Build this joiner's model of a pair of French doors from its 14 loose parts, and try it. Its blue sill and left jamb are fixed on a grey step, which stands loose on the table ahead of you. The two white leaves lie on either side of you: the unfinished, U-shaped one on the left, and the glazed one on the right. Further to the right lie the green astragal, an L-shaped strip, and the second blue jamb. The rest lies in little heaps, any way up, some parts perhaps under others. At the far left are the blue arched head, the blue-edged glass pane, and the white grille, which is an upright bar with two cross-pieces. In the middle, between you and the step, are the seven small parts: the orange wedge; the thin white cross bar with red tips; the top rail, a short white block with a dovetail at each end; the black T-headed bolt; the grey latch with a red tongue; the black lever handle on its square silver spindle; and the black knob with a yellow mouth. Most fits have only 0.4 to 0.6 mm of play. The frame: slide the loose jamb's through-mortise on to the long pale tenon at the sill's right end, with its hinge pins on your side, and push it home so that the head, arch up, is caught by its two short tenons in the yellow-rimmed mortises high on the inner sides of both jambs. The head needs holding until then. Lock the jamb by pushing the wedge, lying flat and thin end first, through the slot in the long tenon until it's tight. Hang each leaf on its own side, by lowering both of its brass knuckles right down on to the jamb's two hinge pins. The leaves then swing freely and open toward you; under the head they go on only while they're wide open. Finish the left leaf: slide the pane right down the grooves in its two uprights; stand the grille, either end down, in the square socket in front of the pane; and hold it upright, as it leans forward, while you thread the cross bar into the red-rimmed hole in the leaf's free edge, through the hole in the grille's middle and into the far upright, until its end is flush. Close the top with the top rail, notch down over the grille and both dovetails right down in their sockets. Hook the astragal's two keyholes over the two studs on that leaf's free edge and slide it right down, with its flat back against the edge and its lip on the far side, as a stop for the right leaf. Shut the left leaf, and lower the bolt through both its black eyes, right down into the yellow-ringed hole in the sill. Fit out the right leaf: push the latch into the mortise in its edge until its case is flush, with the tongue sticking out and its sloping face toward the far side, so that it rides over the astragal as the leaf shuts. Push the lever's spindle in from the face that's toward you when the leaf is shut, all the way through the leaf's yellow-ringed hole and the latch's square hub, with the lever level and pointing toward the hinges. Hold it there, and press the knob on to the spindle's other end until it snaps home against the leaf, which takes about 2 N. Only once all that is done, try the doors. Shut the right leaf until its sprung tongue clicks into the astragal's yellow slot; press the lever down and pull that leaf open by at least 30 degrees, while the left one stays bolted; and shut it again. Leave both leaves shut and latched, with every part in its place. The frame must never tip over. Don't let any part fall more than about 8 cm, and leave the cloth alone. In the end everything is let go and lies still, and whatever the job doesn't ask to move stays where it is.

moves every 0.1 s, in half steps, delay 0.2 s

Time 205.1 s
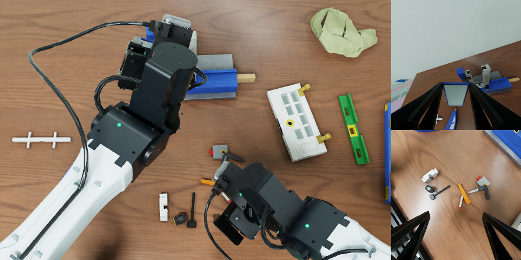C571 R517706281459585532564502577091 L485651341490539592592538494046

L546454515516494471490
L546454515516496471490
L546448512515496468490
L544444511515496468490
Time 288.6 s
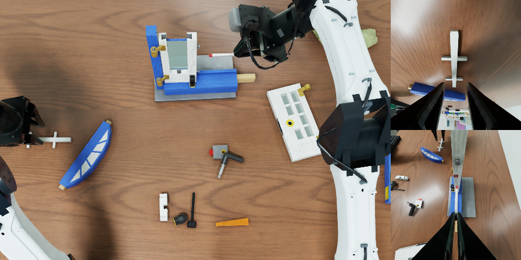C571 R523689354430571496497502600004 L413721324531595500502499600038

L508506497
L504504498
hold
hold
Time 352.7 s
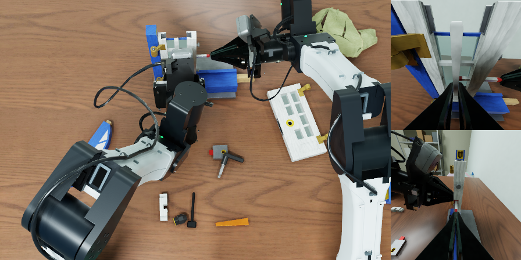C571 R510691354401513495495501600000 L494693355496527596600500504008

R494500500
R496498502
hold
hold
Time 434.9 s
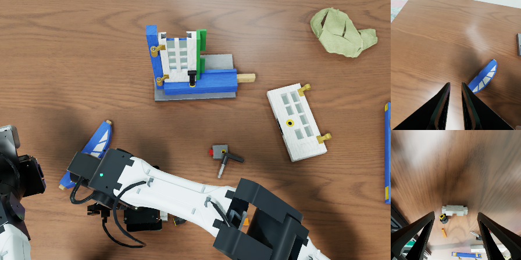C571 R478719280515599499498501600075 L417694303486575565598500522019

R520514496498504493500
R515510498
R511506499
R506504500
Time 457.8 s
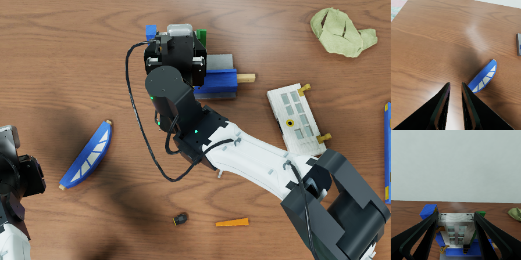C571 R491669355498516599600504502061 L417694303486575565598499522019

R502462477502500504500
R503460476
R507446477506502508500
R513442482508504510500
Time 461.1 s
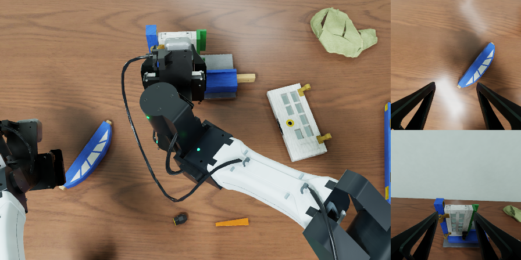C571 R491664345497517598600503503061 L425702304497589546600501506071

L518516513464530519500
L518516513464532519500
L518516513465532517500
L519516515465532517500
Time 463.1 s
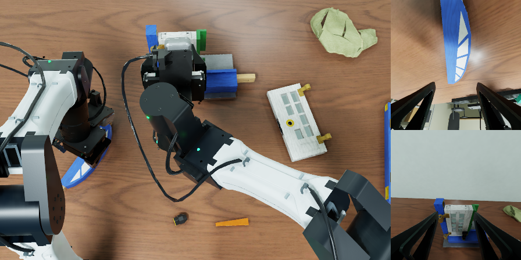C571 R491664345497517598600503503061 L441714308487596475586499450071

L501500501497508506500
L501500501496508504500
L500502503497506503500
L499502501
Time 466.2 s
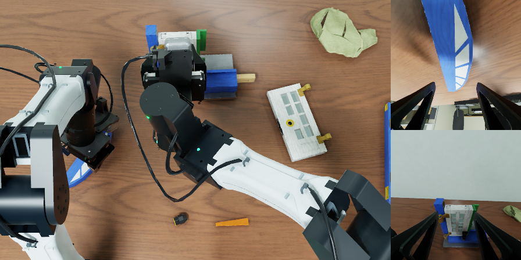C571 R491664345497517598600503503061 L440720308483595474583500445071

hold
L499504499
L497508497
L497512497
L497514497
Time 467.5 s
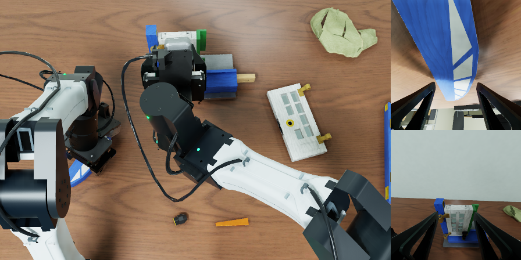C571 R491664345497517598600503503061 L440726307483595474583500445071

hold
hold
hold
hold
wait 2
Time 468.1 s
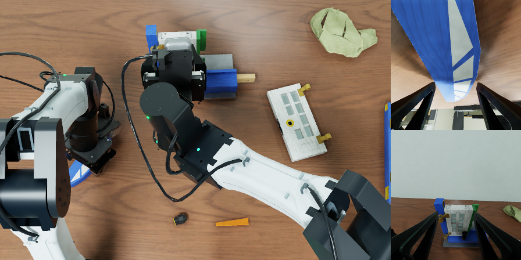C571 R491664345497517598600503503061 L440726307483595474584500445071

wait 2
R526506502497504494477 L500500500500498500460
R548514503492508490477 L500500500500498500460
R568520494487510485488 L505476518508500500460
R577520481484510482500 L509450535514500499460
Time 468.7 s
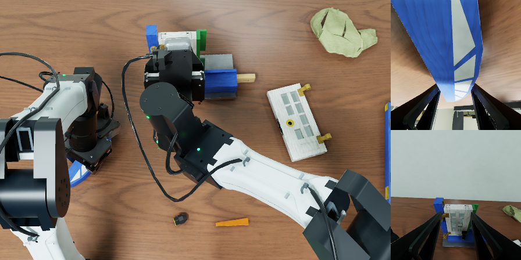C571 R492665345498518598600502502044 L440726307483595474584500445047

R564506474488508486500 L510444539517500499460
R568500470488508489500 L515434543520502499460
R579510466482510487500 L519430539520502499490
R575512471484510488500 L519436533517502499490
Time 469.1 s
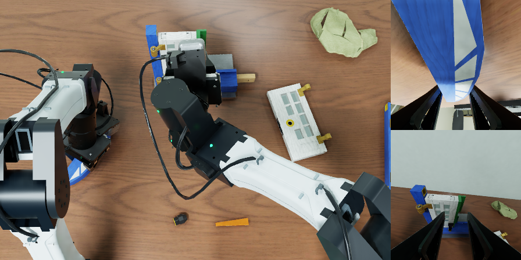C571 R500670344504528596599490499038 L440724308483595474584500445043

R577510472484510491500 L526440534521498500490
R581516468481510491500 L530440533526496502490
R579518469480510493500 L531442531526494502490
R579516469480510495500 L534448525527490503490
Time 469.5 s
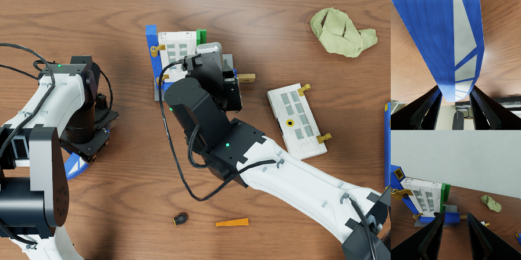C571 R511674340512539591597478497038 L441718310482596478584503445043

R582520466477510495500 L538458515526488504490
R579520466479510497500 L537464509526486504490
R579522466479512497500 L537466509527484503490
R580524465476512497500 L536464514527484503490
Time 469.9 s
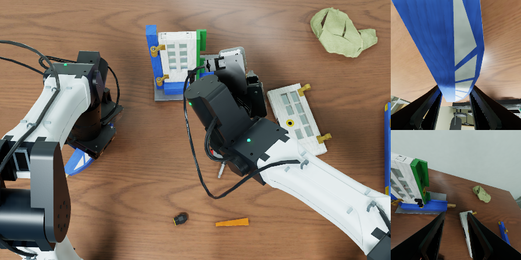C571 R524678336520551584595469496038 L445714311481597485585509449043

R576526467477510498500 L533462517527484503490
R576524467476510500500 L535460518528484501490
R579528464473510500500 L535460518531484501490
R575526465473508500500 L535460515530484500490
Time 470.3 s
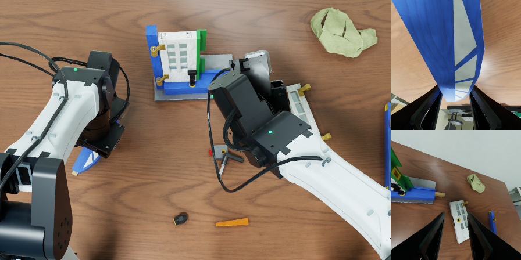C571 R537682332527562573593464496038 L449711313481598494588515456043

R575526465473508503500 L535460515530484500490
R576528461472508504500 L536460517531482498490
R570526464475508504500 L535460515528484499490
R572528468471508506500 L536458517530482497490
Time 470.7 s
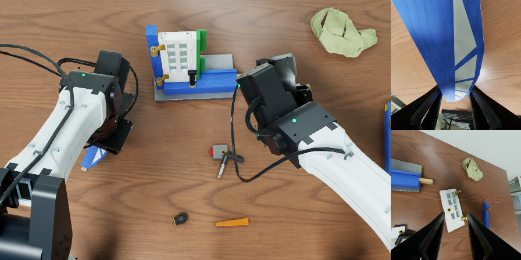C571 R549687328532573560593462496038 L453708315480598505591520464043

R575532474468508506500 L538456518534482496490
R563526481474506508500 L535458515529484494490
R556522486476504511500 L532458513528484493490
R557524482475504513500 L532458515528484493490
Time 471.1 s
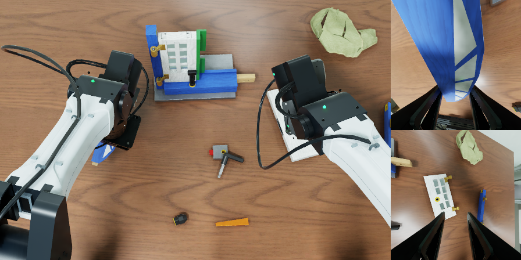C571 R563692324535583543593463496038 L458704318481597516594523473043

R561524480474504511500 L533458514528484493490
R563526478474504514500 L535458512528484493490
R564528480475506515500 L532458513528484493490
R561526480475506515500 L530460511526484492490
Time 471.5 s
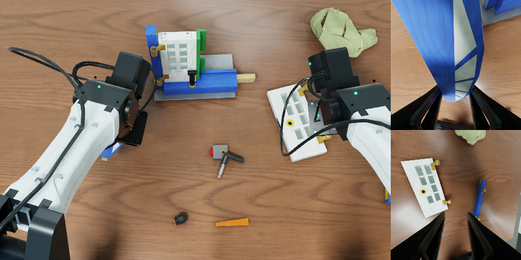C571 R574696320532590528595468495038 L462701320482595525596523482043

R561526477475506518500 L529460513526486492490
R563528478477506520500 L530458511526486492490
R558526480480504519500 L529460510525488490490
R558526477480504522500 L527460509525488490490
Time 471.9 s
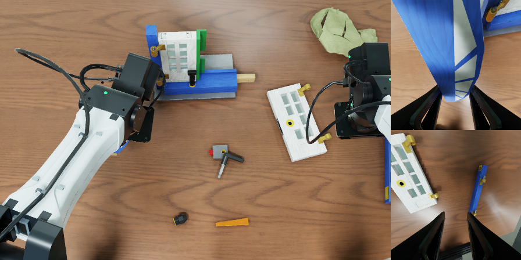C571 R587700316526596512596475492038 L466698322483593533597521491043

R558526472480506525500 L526460510524486489490
R553524475483506522500 L525462509522488490490
R550526478484506523500 L526464510522488490490
R547526481484504523500 L525466509522488490490
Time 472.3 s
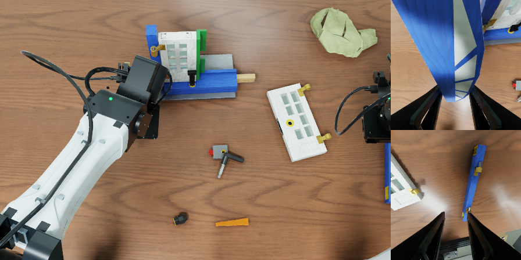C571 R599705311516599498598484488038 L469696324485590540598518497043

R538522485488504519500 L520468507518490492490
R528524490491502516500 L519468506518490492490
R520524496494502516500 L520468510519490491490
R518526498494504516500 L522470509519490491490
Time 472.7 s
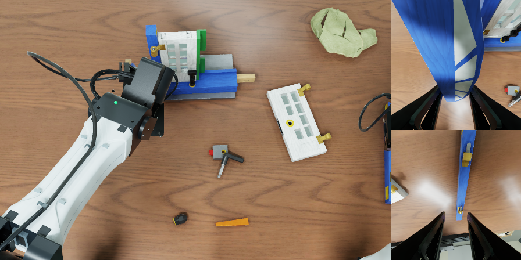C571 R607709307505599488598493484038 L472695325485588545599515503043

R515524498494504513500 L520470507518490489490
R510520501496502510500 L519470506517490491490
R507516504498502509500 L520468507517490491490
R504510501497500506500 L517470505515494492490
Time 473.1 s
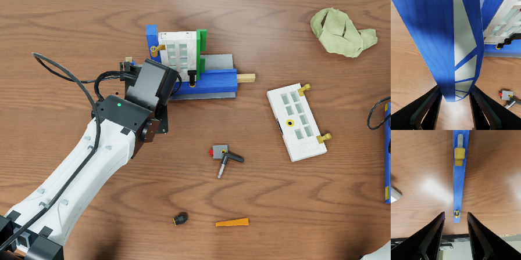C571 R611713307499599484598498481038 L473694327486586549599511508043

R501506501 L519468506517494491490
L519466506518494492490
L523462505519494491490
R497502497 L520462505518494492490
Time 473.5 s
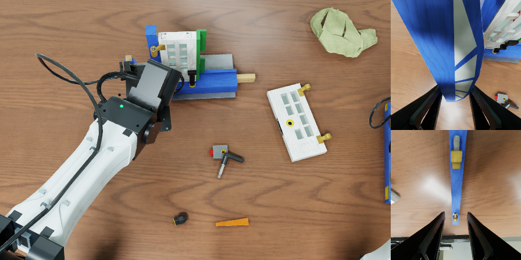C571 R612714308497598483598500481038 L475694328487585551599508512043

R498502496 L514464502515496492490
R498502496 L511468502513496495490
L511470499510498495490
L511470499510498495490
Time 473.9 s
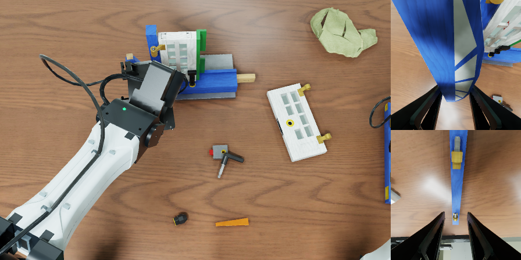C571 R612714308496598483598500481038 L476692329488583554599505515043

L511470499510500495490
L511470499510500495490
L508474500508500497490
L504484501507500498490
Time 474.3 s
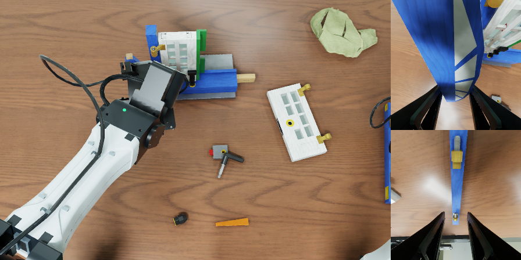C571 R612714308496598483598501481038 L477691329488582555599504515043

L503492503
L500496503
hold
hold
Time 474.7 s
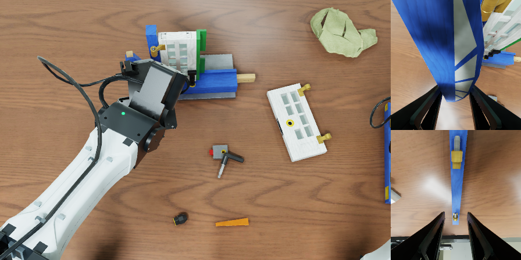C571 R612714308496598483598501481038 L478689329489581558599502515043

L504508496501496499490
L507518490501494496490
L511512494507492493490
L516502501509490490490
L519490506513488485490
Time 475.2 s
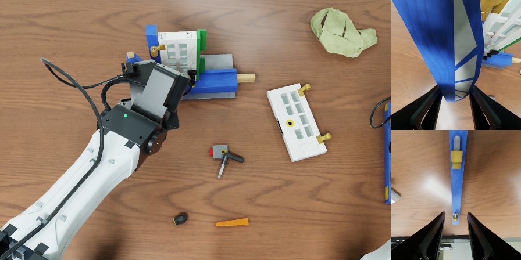C571 R612714308496598483598501481038 L479689328490580560599500517043

L520488507513488485490
L517490508513488485490
L519490509513488485490
L519490509513490482490
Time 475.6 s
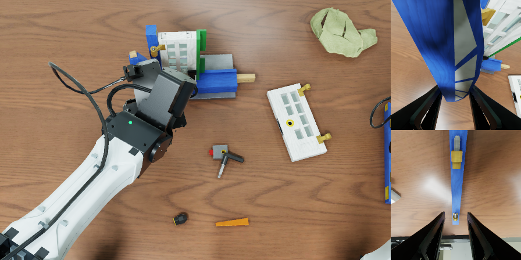C571 R612714308496598483598501481038 L483687330493575566597491521043

L520490507513490482490
L520488507512490481490
L522490506512490481490
L522492509512490481490
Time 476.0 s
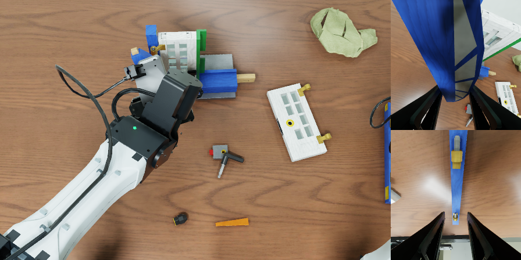C571 R612714308496598483598501481038 L487684332497569573595479524043

L522496509512490481490
L523506510509490481490
L525518512505490483490
L526518513505490483490
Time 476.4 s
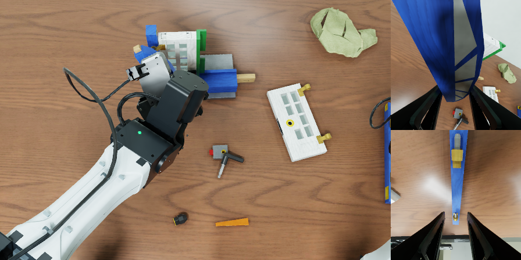C571 R612714307496598483598501481038 L491680335502562579590465525043

L528518514505490480490
L529516513506492478490
L529514513507492477490
L529516513506492476490
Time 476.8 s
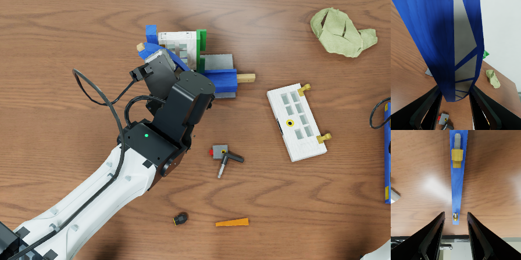C571 R612714307496598483598501481038 L496677337506554584583451526043

L529518513505494477490
L529518513503494479490
L529518513503496479490
L529518513502496477490
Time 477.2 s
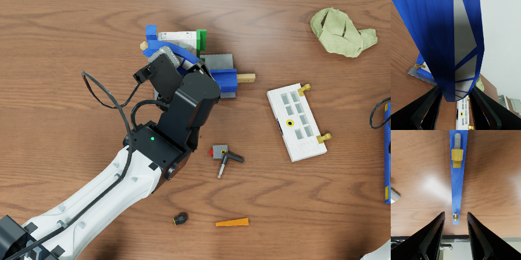C571 R612714307496598483598501481038 L501673340511544589573436523043

L529520513502496477490
L532516513502498477490
L533510514502500477490
L533500517505502477490
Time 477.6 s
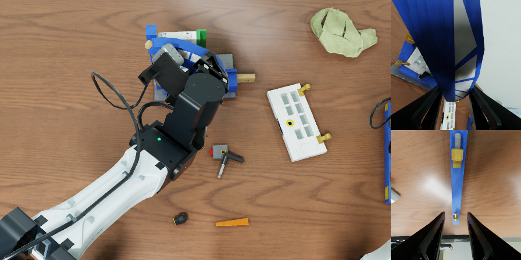C571 R612714307496598483598501481038 L506669342515536592561423520043

L538486521506502476490
L539490519505504477490
L541492521505504477490
L541488521506504476490
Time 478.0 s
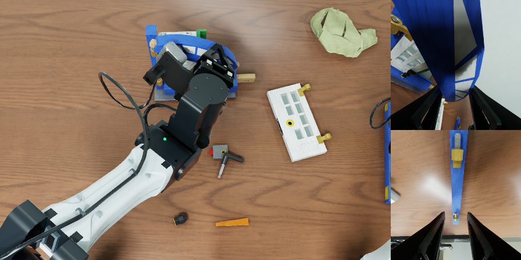C571 R612714307496598483598501481038 L509666344518528594549415516043

L542486519504506474490
L543486521506506473490
L546484520504508471490
L549486520506508470490
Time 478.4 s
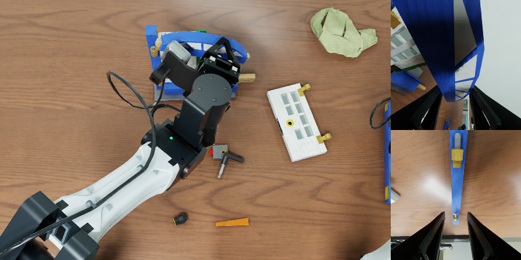C571 R612714307496598483598501481038 L513664346520521596537408512043

L551486522506510470490
L552486523504510469490
L553486521504512469490
L539484525506510470490
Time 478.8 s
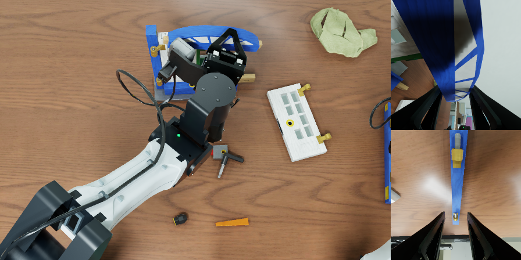C571 R612714307496598483598501481038 L517661349523512597522403507043

L527486530507510471490
L513504531502508480490
L507520528499510489490
L500524527500508494490
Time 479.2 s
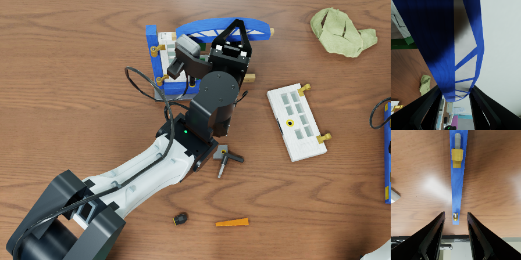C571 R612714307496598483598501481038 L520657351525504597505400502043

L496522529500508497490
L497528527500508500490
L494530527499508501490
L496536526499508504490
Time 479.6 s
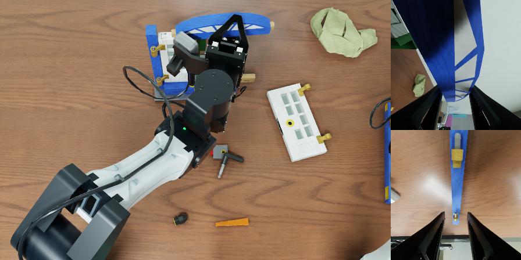C571 R612714307496598483598501481038 L519656353527499596498400500043

L495540523497508506490
L497546521495508506490
L499548518493506507490
L501544514493506507490
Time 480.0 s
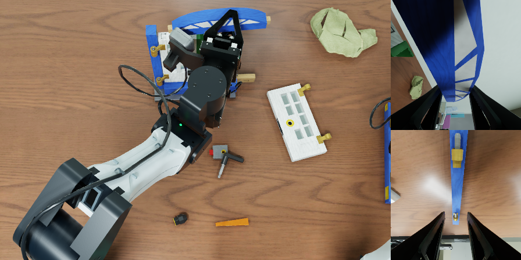C571 R612714307496598483598501481038 L518656355527497596497400498043

L502540513495506506490
L502538513495506506490
L502538513495506506490
L502540513493506507490
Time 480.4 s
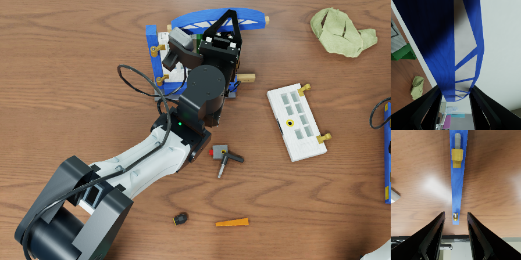C571 R612714307496598483598501481038 L518657356527497596497400498043

L502532510495506506490
L502518504499504504490
L503508500
L501504499
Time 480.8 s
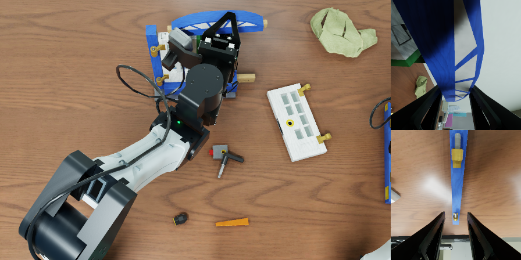C571 R612714307496598483598501481038 L518661357529500596499400500043

hold
hold
hold
hold
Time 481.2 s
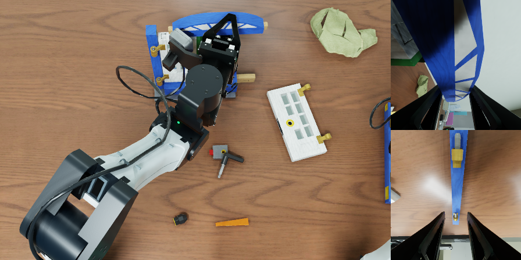C571 R612714307496598483598501481038 L518662357530500595499400501043

hold
L496504502
L492506500500500503490
L489510501
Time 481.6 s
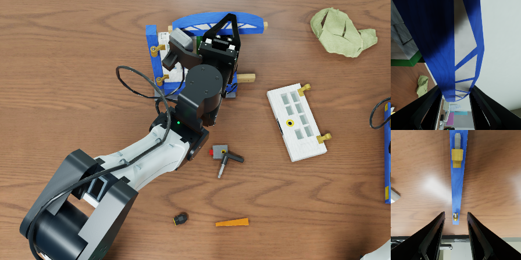C571 R612714307496598483598501481038 L518662357530500595500400500043

L487510502
L490506502
L492504500
L494504500
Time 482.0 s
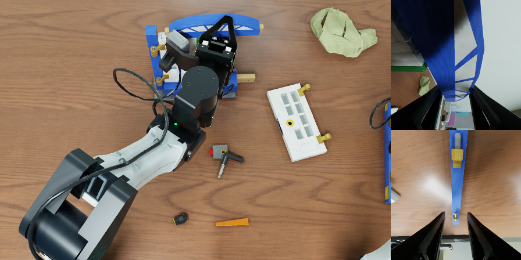C571 R612714307496598483598501481038 L516664357530501596501400500043

hold
hold
hold
hold
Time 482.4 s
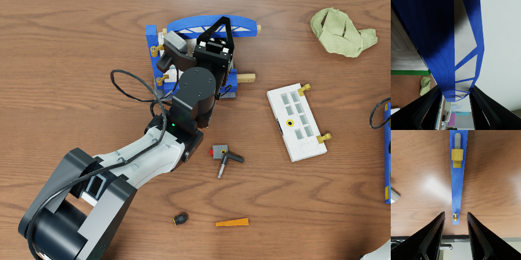C571 R612714307496598483598501481038 L516665357530501595501400500043

L494498500
L490496499
L487496499501500499490
L487494499
L487494499
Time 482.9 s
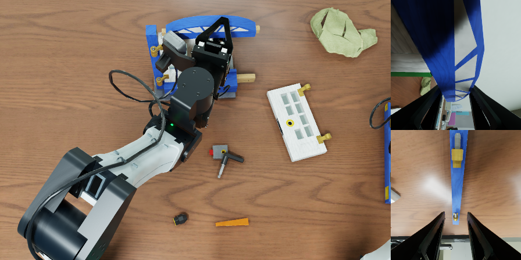C571 R612714307496598483598501481038 L515665358530501595501400500043

L490494499
L493494499
L493494499
L491494498
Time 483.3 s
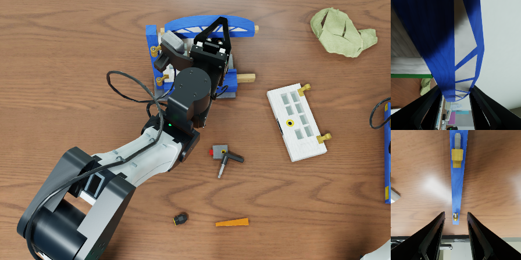C571 R612714307496598483598501481038 L514665358531500595501400500043

L493494499
L493494499
L494494500
L496494499
L499494499
L499494499
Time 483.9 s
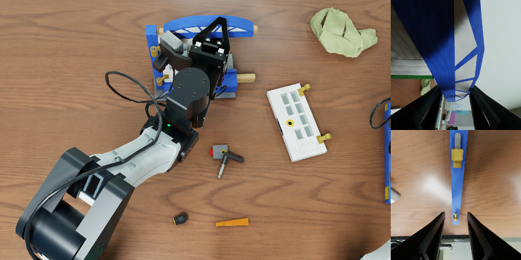C571 R612714307496598483598501481038 L514665358531500595501400500043

L500494500
L500494500
L500494500
L500494500
L500494500
L500496500
L500496500
L501496499
L501496499
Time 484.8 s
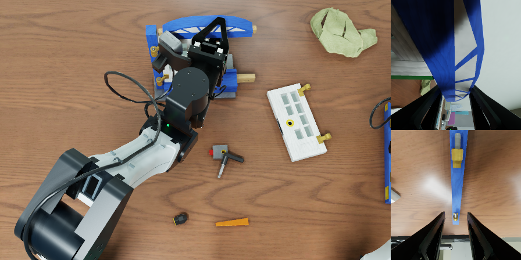C571 R612714307496598483598501481038 L513665358530501595501400500043

L503496500
L503496500
L503496500
L503496500
L503496500
L501496499
L500496500
L500496500503500500490
L499496501
hold
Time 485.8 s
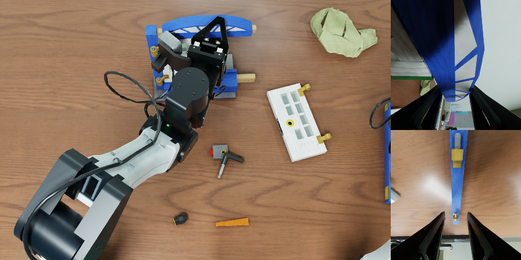C571 R612714307496598483598501481038 L513665358530500595501400500043

hold
hold
hold
hold
hold
